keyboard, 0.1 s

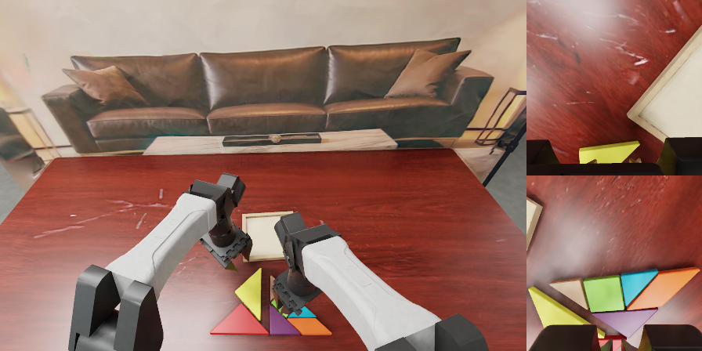R 31 639 260, -3 99 11, 57 10 -81, 9. L -63 634 368, 4 99 16, 71 -14 69, 36. Camera 702, -1 68 73, 100 1 0

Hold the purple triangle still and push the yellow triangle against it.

R> d1 f3 L> f3 x1
